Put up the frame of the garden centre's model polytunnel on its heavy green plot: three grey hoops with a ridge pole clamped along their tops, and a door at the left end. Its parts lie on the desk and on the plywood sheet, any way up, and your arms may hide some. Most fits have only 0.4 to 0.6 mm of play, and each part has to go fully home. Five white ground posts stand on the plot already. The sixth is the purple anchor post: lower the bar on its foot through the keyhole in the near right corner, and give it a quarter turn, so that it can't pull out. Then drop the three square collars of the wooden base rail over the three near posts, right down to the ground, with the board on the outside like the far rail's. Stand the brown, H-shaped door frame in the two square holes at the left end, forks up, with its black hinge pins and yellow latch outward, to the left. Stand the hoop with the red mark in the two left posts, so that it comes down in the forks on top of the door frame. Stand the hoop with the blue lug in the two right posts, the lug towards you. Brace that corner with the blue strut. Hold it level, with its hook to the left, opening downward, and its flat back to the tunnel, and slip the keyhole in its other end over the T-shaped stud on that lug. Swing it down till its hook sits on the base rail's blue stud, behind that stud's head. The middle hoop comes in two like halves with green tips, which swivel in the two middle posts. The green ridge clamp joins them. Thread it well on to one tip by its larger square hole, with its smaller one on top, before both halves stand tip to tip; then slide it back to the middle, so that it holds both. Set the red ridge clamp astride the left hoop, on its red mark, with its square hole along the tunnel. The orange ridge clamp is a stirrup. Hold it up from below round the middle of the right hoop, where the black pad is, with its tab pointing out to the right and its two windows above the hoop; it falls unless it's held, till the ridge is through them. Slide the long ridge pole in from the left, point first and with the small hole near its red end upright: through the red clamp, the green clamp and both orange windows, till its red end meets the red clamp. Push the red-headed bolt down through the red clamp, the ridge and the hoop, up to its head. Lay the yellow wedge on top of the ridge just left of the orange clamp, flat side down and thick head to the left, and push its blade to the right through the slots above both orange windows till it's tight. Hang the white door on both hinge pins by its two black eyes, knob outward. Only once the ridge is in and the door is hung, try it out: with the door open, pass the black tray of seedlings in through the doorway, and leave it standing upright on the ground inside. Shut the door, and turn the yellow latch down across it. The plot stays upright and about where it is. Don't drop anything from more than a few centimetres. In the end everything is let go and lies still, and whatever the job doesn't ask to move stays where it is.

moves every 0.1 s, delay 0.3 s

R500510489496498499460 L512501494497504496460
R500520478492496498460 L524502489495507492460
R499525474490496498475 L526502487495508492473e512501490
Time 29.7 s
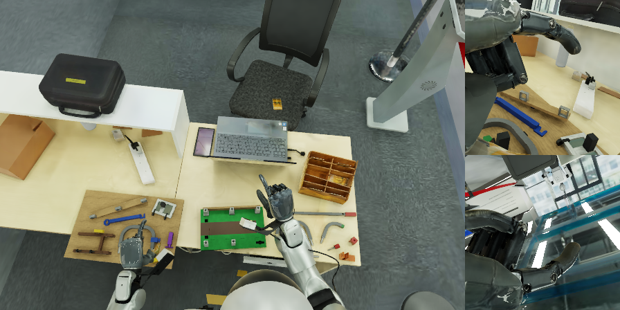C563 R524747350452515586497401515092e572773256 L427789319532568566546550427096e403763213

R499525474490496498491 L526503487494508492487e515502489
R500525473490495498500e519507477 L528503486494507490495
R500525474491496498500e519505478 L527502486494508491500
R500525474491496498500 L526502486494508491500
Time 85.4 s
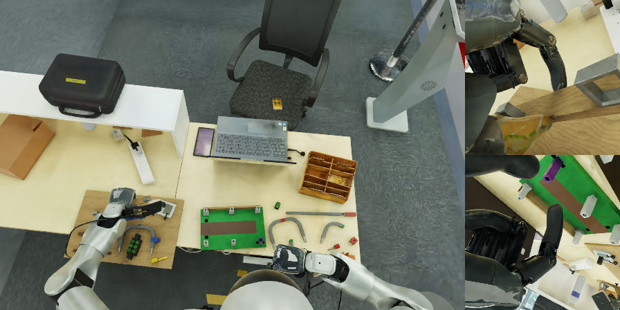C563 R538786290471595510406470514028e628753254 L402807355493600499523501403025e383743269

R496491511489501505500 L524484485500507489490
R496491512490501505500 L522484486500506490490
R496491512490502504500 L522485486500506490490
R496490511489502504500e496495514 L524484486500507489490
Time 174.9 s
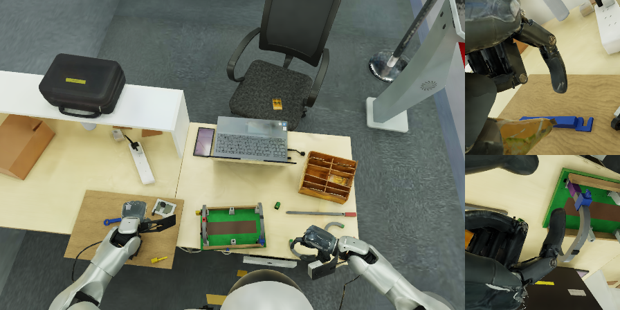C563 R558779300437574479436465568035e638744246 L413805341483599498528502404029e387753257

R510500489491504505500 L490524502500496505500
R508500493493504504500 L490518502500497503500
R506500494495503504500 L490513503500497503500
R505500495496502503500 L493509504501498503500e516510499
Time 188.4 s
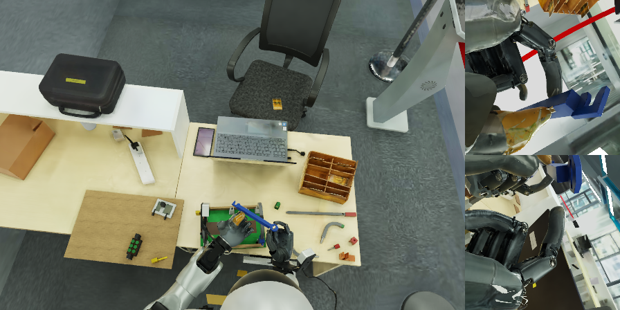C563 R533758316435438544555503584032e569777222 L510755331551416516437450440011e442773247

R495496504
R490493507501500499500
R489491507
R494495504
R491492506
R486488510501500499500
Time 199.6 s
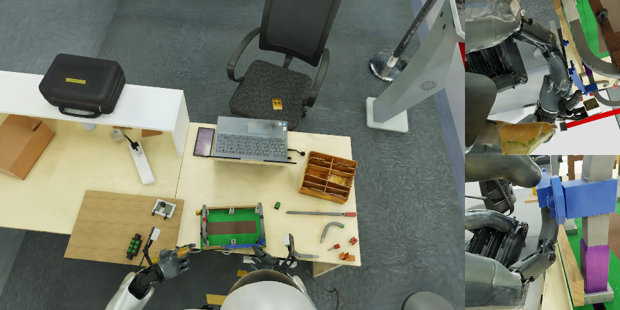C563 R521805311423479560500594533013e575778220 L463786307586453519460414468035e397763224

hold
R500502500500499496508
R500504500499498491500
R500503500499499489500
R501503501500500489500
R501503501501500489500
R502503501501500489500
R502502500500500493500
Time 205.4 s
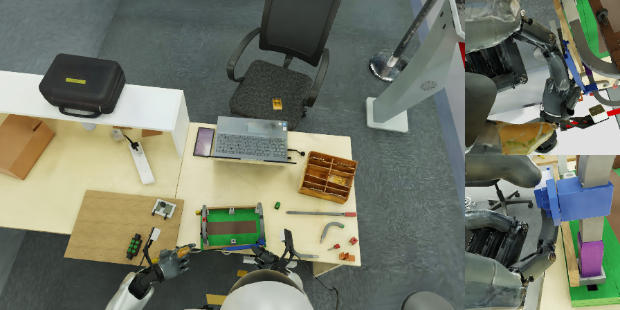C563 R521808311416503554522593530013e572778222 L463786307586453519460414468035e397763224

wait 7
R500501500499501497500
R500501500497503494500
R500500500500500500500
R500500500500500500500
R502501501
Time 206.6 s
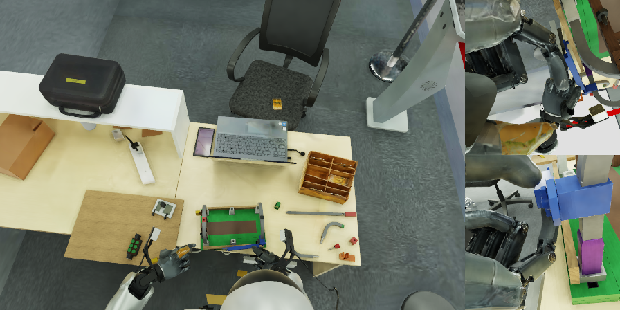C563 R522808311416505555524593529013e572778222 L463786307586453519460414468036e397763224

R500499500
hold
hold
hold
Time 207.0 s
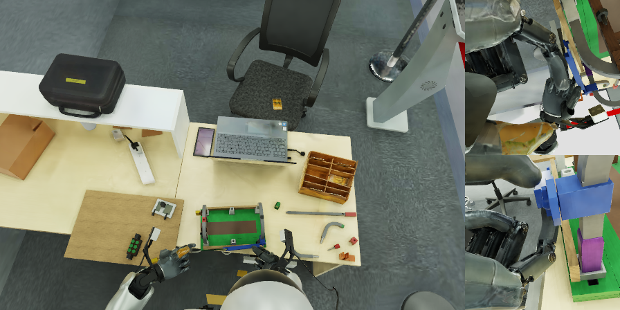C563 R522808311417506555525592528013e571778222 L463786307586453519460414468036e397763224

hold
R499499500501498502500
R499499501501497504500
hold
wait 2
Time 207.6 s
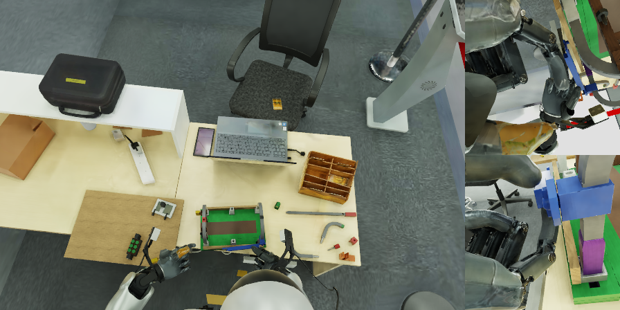C563 R521808311416504554523593529013e572778222 L463786307586453519460414468036e397763224

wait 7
R501500501499501497500
R502501501499502493500
R502502501500501492500
R500503500502501494500
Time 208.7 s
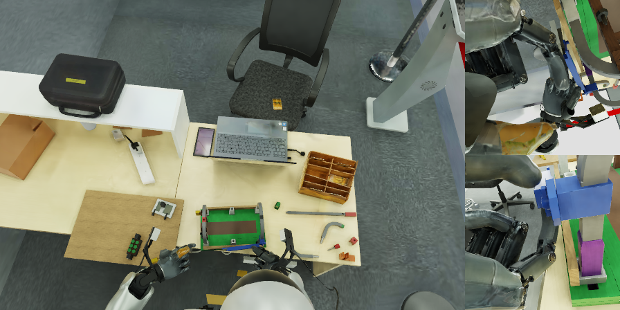C563 R521808311415504553522593529013e572778222 L463786307586453519460414468036e397763224

R501502500501501497500
R500500500
hold
hold
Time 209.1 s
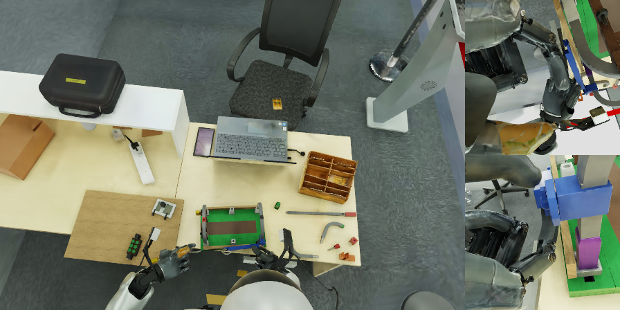C563 R522809311417510554530590531013e571778223 L463786307586453519460414468036e397763224

hold
R500499500498499505500
R500497499497498510500
R502498500499499506500
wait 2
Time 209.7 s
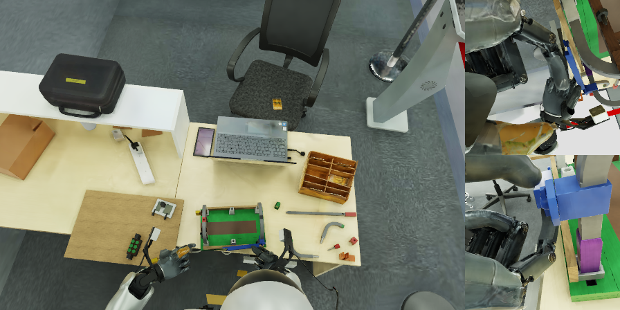C563 R521808311416506554525592529013e572778223 L463786307586453519460414468036e397763224

hold
R501501500500500497500
R501502500500501494500
R501502500500501492500
R501504500502501494500
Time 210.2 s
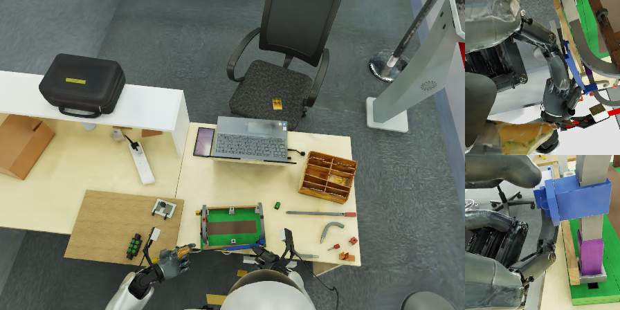C563 R521808311415504553522593528013e573778223 L463786307586453519460414468036e397763224

R501503500501500497500
R500500500500500500500
hold
R500500499
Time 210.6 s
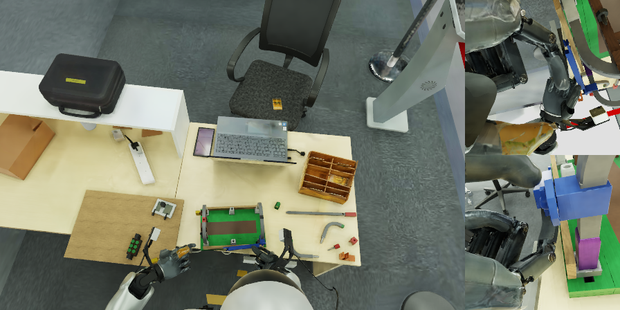C563 R522808311416509554530590531013e572778223 L463786307586453519460414468036e397763224

R500499499
hold
R500499499500500500520
R500499499500500500520
R500499499500500500510
hold
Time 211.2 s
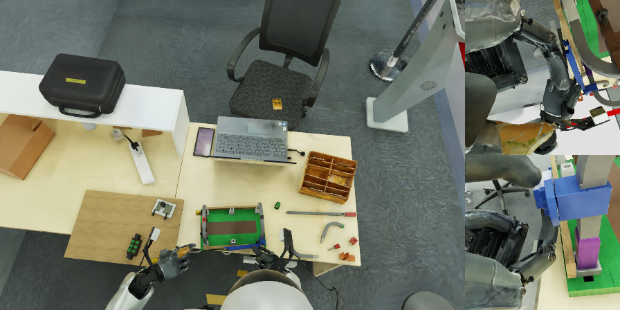C563 R522808311416509554530590531015e572778223 L463786307586453519460414468036e397763224

hold
hold
hold
hold
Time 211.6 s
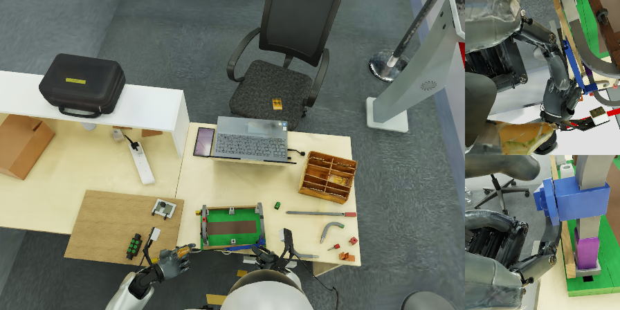C563 R522808311416509554530590531025e572778222 L463786307586453519460414468036e397763224

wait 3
R506503487
R512505475
R516507474501497496500
R519505480503494493500
R519503490505491490500e527499496
R519502497506489488500e535500509
R519500503507488487500
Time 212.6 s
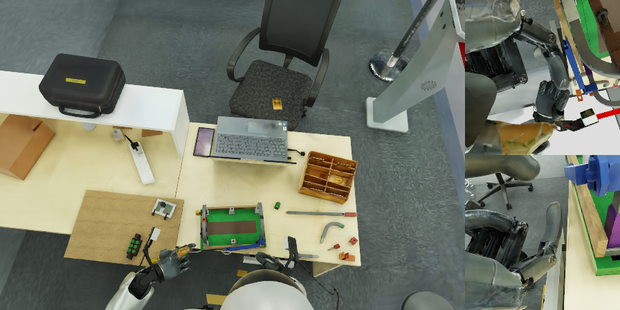C563 R527810303415511552532589533025e578777216 L463786307586453519460414468036e397763224

R520500504507488487500
R519500504507488487500
R519500504507488487500
R520499504507488487500
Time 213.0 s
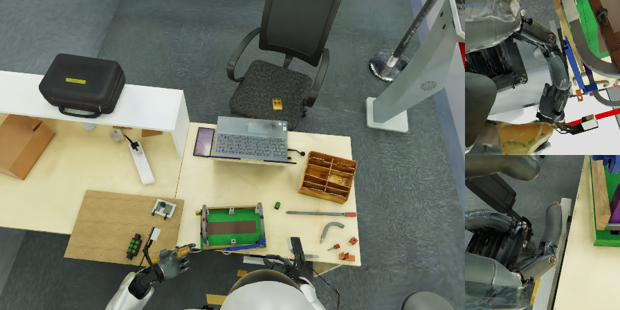C563 R535811301411523539540579546025e592776219 L463786307586453519460414468036e397763224

R520499504507488487500
R519499504507488487500
R519500504507488487500
R519500504507488487500
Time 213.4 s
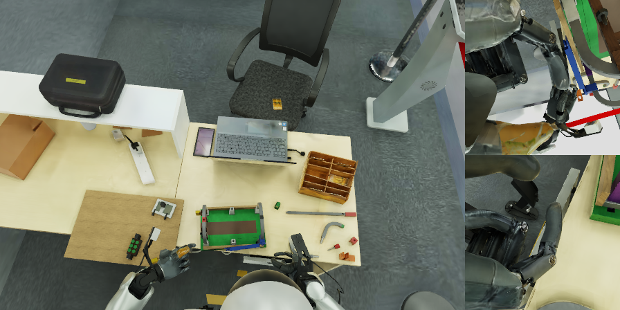C563 R542811302411536526545566560025e607773226 L463786307586453519460414468036e397763224

R519499504507489487500
R519499504507489487500
R519499503507488487500
R519500503507488487500e513490502
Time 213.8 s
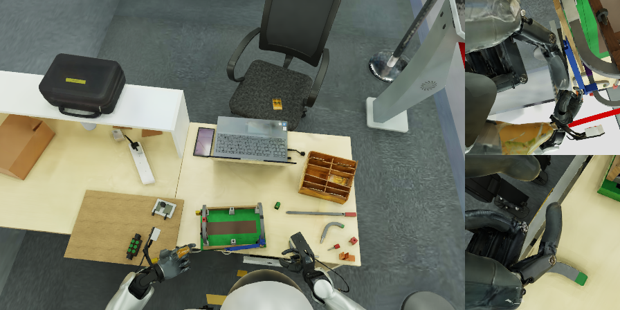C563 R550812302415551515544551574025e617768233 L463786307586453519460414468036e397763224

R519500504507488488500e511491501
R519500503506489488500
R520500503507489487500
R519500503507489487500
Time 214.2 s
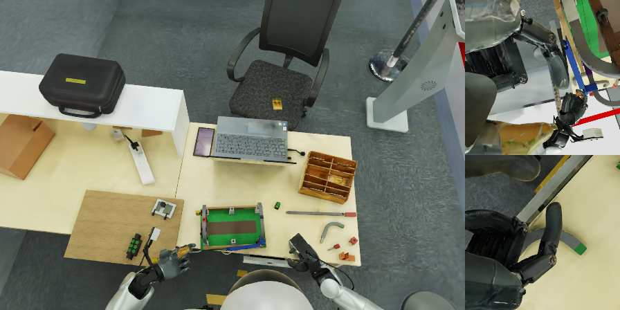C563 R557812303424565507538535586025e624762236 L463786307586453519460414468036e397763224

R519500503506489487500
R519500504506489487500
R520500504507489487500
R520501503507488488500
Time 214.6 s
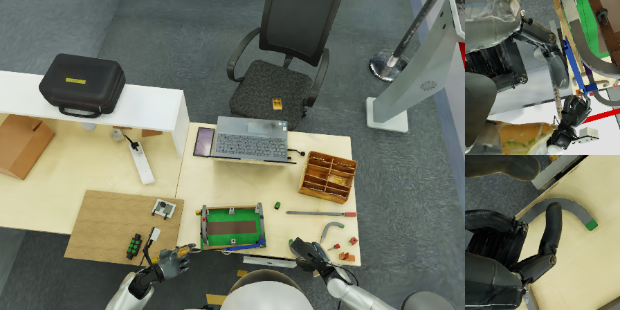C563 R565812304437578502528520594025e629758237 L463786307586453519460414468036e397763224

R518501503506489489500
R512500503504494492500
R505504502502497495500
R502508501501497496500
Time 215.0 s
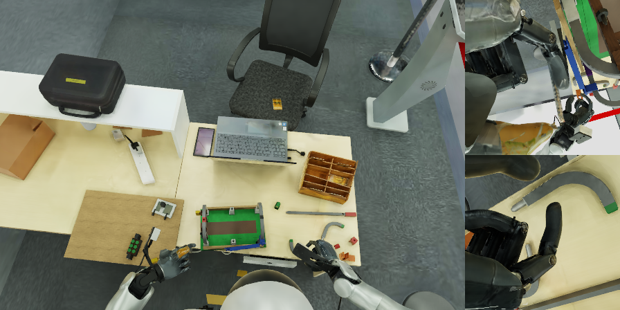C563 R573813304452588501514507599025e633753238 L463786307586453519460414468036e397763224

R501508502501497497500
R501507502502497498500
R501506502502497498500
R501506502501498497500
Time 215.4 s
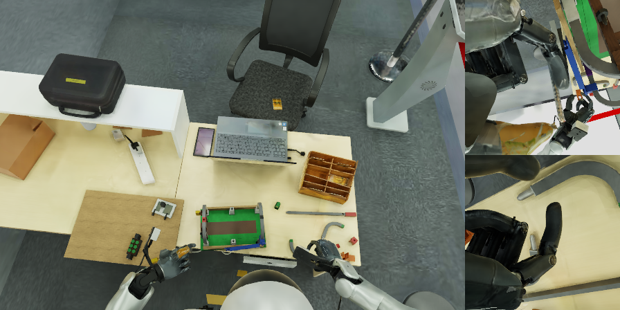C563 R575815305459591501509503600025e634752239 L463786307586453519460414468036e397763224

R501506502501498497500e496506497
R500504501e496505496
R500503499
hold
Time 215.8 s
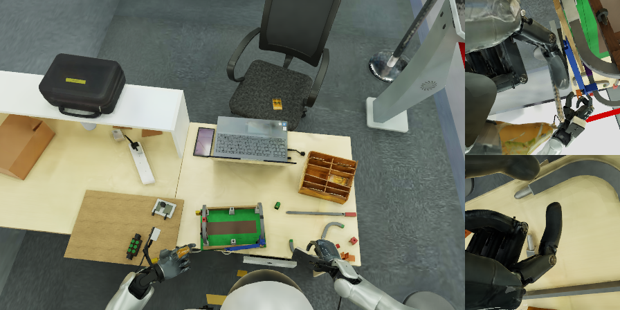C563 R576817305462593501505500600025e633753239 L463786307586453519460414468036e397763224

hold
hold
R499502501
R498505500
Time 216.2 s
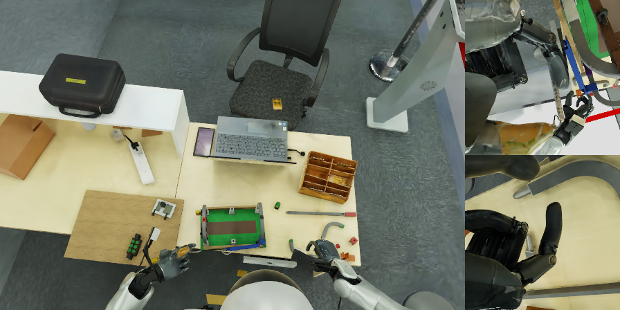C563 R576818305463593501504500600025e632754238 L463786307586453519460414468036e397763224

R497505500
R497506499
R497506499
R497506499
R497505500
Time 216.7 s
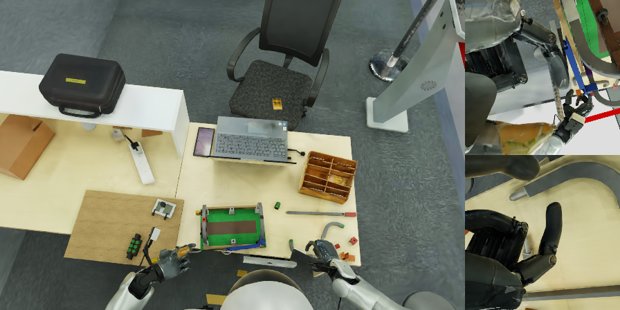C563 R575820305463593501504500600025e631755239 L463786307586453519460414468036e397763224

R497506500
R497506499e494506495
R497506499e494507495
R497506499
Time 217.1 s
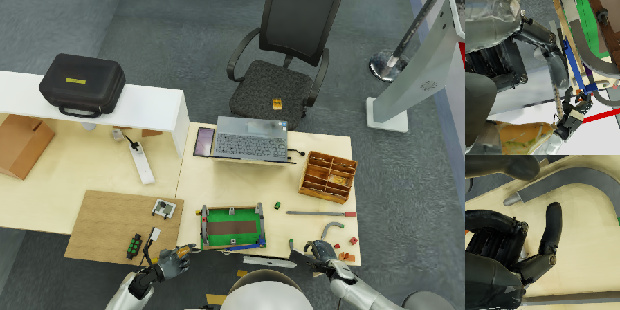C563 R574822305463593501504500600025e630757239 L463786307586453519460414468036e397763224

R498505500
R498505500
R498506500
R497506500
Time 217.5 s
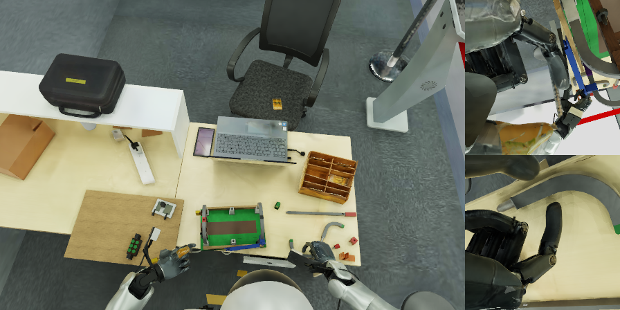C563 R573824305463593501504500600025e628759238 L463786307586453519460414468036e397763224

R498503500
hold
hold
hold
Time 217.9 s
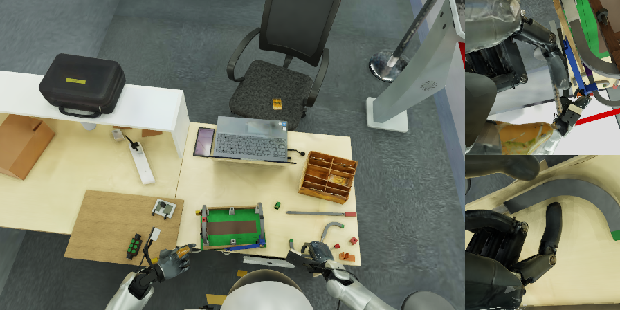C563 R572827305463593501504500600025e626760238 L463786307586453519460414468036e397763224

R500500500500499500473
R500500500500499500473
R501500500500500500493
R501500500500500500493
R501500500500500500493
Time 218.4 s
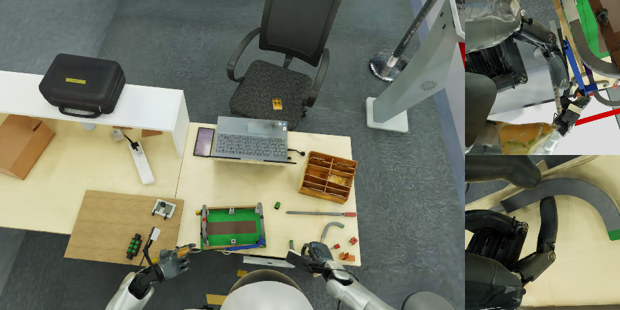C563 R572827305463593501504500600011e626760238 L463786307586453519460414468036e397763224

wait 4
R500478500
R500456500
R500467502
R500489503
hold
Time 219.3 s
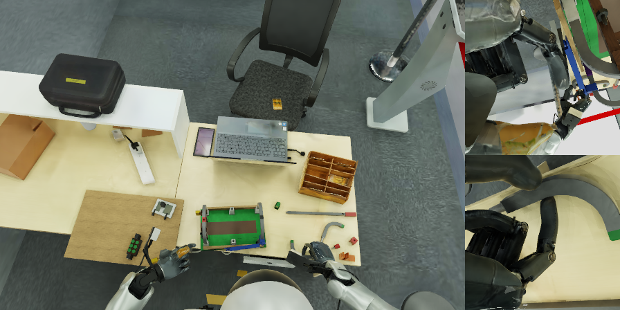C563 R572821304463593500504501600011e628758238 L463786307586453519460414468036e397763224

hold
hold
hold
R491488499502499504494 L502498499505501503492
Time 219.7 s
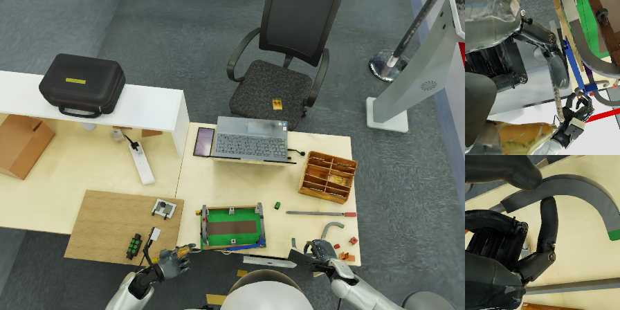C563 R572816305463593501504500600011e631755238 L463786307586453519460414468036e397763224

R482476498503498508494 L504495498509502505492
R478471498504497509494 L506492498511502505500
R479472497504497509494 L506492498511502505500
R479472497504498509494 L506492498511502504500
R479472497503498509494 L505492498512502504500
R478472497503497509494e496505495 L505492498512502505500
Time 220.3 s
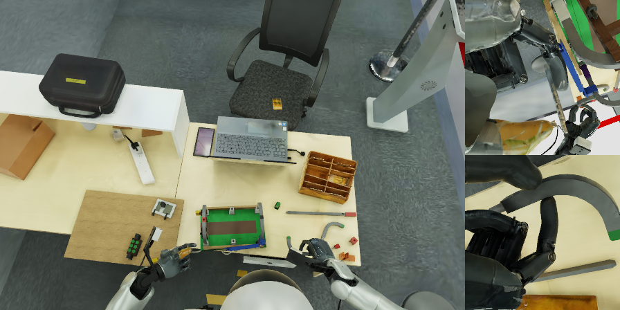C563 R565806304453588504501496600011e632755237 L465784306589457511465416458032e397763224

R478471498504497509494e494507495 L506492498511502505500
R478472496504497509494 L506492498511502505500
R478472496504497509494 L506493498512502505500
R477472497503497510494 L505493498512502504500
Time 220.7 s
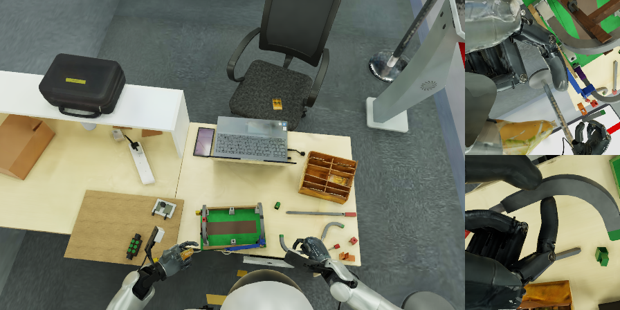C563 R556794303442581506498491600011e631756237 L467781306593462502470422445032e397763225

R478471498503498510494 L505492498511502504500
R478470499504498509494 L506492498511502505500
R478470499504497509494 L506492498512502504500
R478470498504497509494 L505492498512502504500
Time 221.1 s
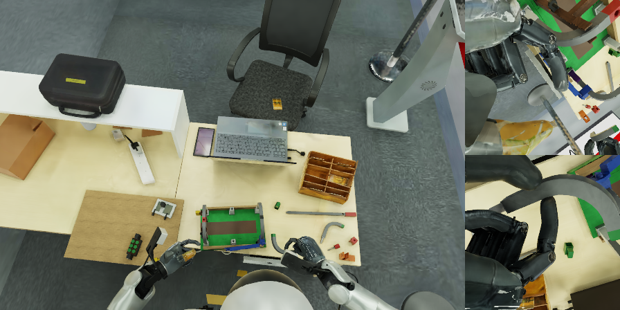C563 R547783302431572507495486599011e629758237 L469778305595469494473430433032e397763225

R478470498504497509494e484513501 L505493498511502504500
R478470498504497510494e482514501 L506492497512502504500
R478472498504498510494 L506492498512502504500
R478472497504498509494 L506493498512502503500
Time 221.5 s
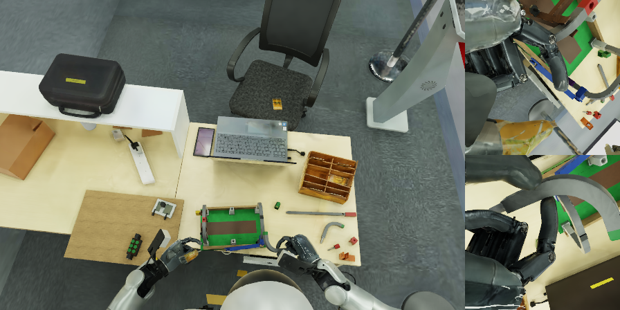C563 R538771301422563508494480598010e625761239 L471775304597478487476441423032e397763226

R478470498504497509494 L505493498512502503500
R478470498504497509494 L505493498511502504500
R478470498504497509494 L506492498511502504500
R477470497504497510494e473513506 L506492498512502503500
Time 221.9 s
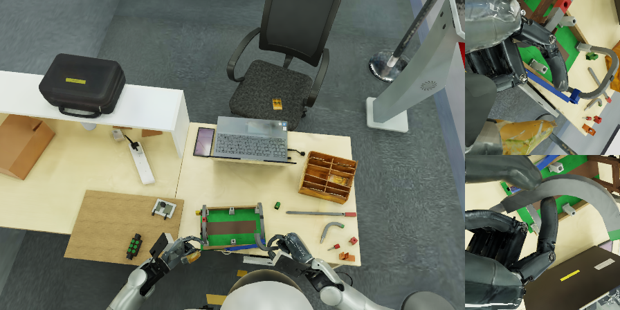C563 R529760300415551508493474596010e617766240 L473772303597486481477454414032e397764228

R477470498504497510494e471513505 L505492498512502503500
R487482499502499506494 L506491498514503504500
R497494500 L508490497517503505500
L508489498518503505500
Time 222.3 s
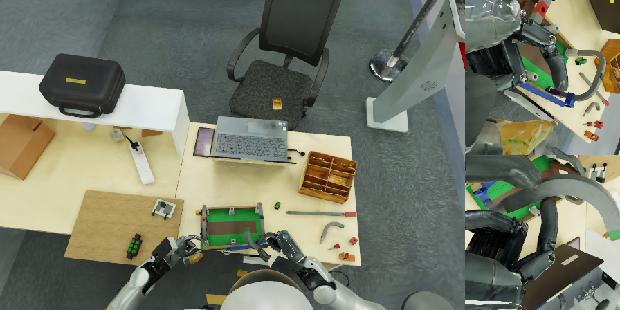C563 R520748299408539506493468595010e609770244 L475769302597495477477468408032e397764229

L507489498518503505500
L507489498518503505500
Re495504494 L508489498518503505500
Re493504493 L508489498518503504500
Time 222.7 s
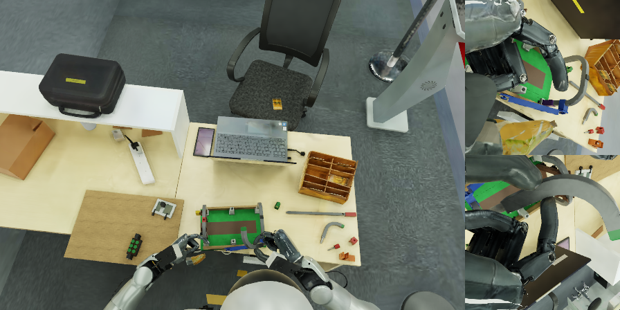C563 R517745299407536506493467594010e605772245 L478765301596509474475489404032e397764232

L507488498518503504500
L507489498518502505500
L507489498519502505500
L508488498518503504500
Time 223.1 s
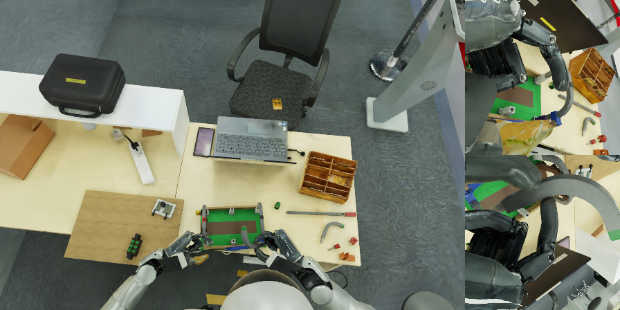C563 R518745299407536506494467594010e604773243 L481761300594523474470513405032e397765236

L508488498518503504500
Re493504493 L507488498518503505500
Re492504492 L507489498518503505500
L507489498519503504500
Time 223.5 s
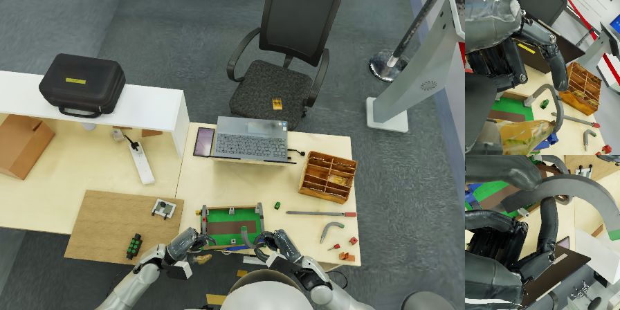C563 R518745299407536506494467594010e603773243 L485757299591536478465535413032e397764240

L508488497518503504500
L508488497518503505500
L507488498519503505500
Re493503494 L507488498519502505500
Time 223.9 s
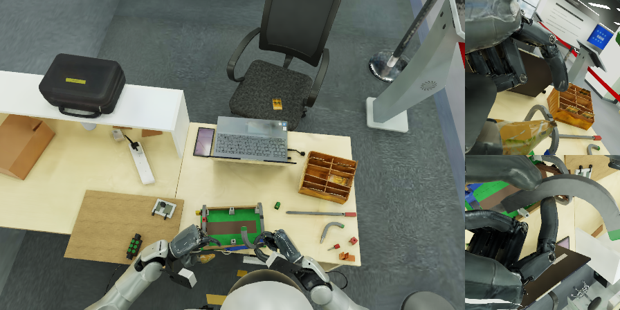C563 R518745299407536506494467594010e601774241 L488753298587548486459553426032e397764245

Re492504493 L508488498518502505500
L508488497518503505500e494491521
L507488497518503505500e493489522
L506488499519502505500
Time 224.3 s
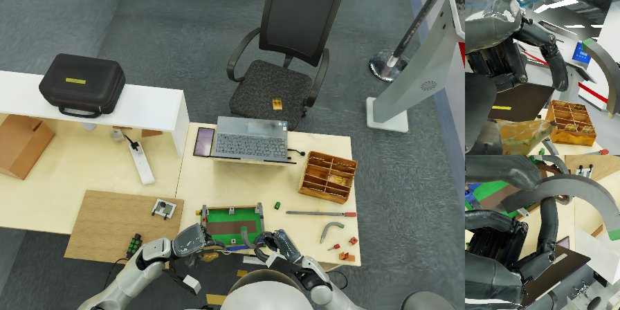C563 R518745299407536506493467594010e600775240 L491749297582557497451567444032e397763250

L507488499519502505500
Re493503494 L508488497518502505500
Re491503493 L509488497518502505500e498489521
L509487497518501505500e497487523
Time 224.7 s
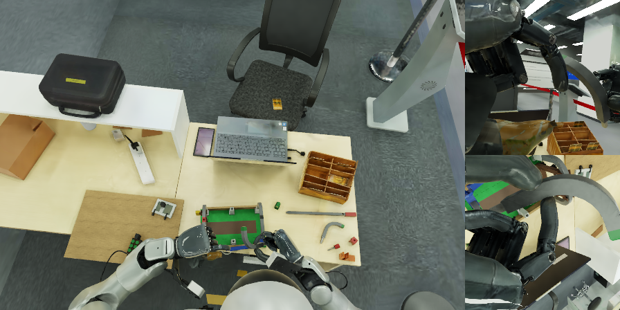C563 R518745299407536506494467594010e599775239 L494744295578562510444575465032e396760258

L507487499519501506500
L507488498519501506500
L508488497519501505500
Re492503494 L509488497518501505500
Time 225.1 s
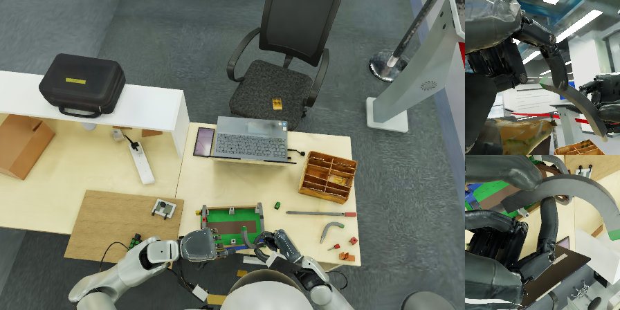C563 R518745299407536506494467594010e597776238 L497740294573564525437577486032e396757265

Re490503493 L510488497518501505500e505487523
L507492498511501503500e501488517
L506496503507500502500
L507501505505499502500
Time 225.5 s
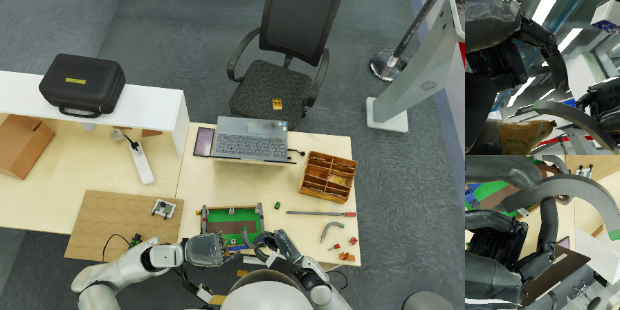C563 R518745299407536506493467594010e596776237 L501736293568561541431572506032e397754272

L508501503505500501500
Re491502494 L507501502504500501500
Re489503493 L506500502503501501500e502493509
L506500502503501501500e501492510
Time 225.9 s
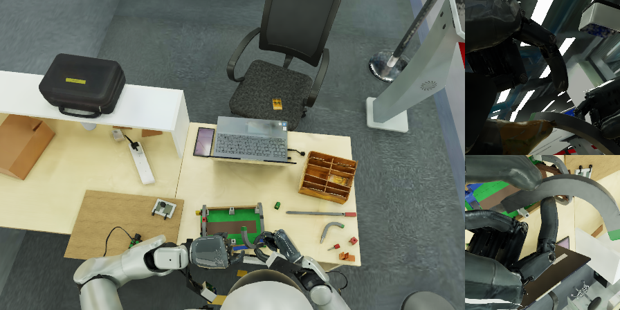C563 R518745299407536506494467594010e594777236 L503735294566559548429568514032e399751277

L505500504504500501500
L505500503504500500500
L503500501
Re494501496
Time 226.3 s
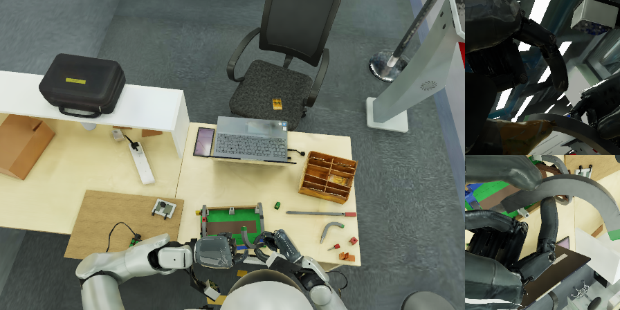C563 R518745299407536506494467594010e592777234 L506736295565558550427566518032e400750280

Re494501496
hold
hold
hold
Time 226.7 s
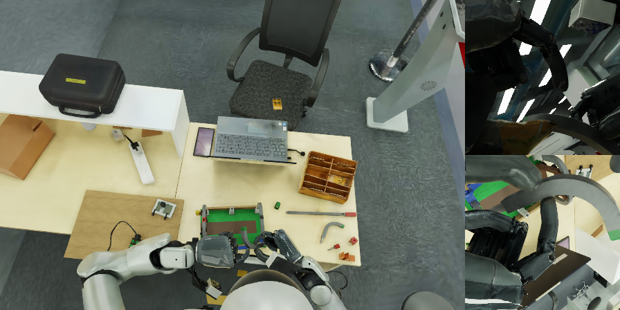C563 R518745299407536506493467594010e591778233 L506736295565556551428566520032e401749281

L504504504
L507507507
L507507507
L504504503
L504503502e500494506
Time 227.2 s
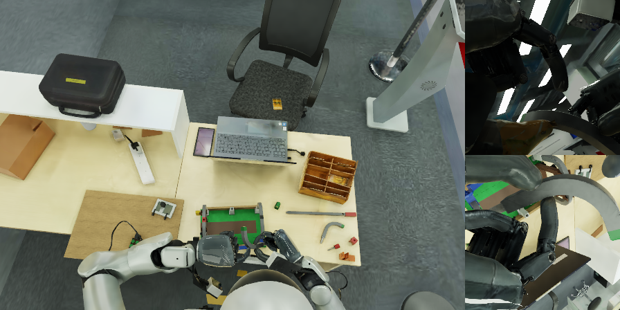C563 R518744299407536506494467594010e591778233 L507737296565556551428566520032e401750281

L505504503e500493507
L503503506
L503502504
L503502503
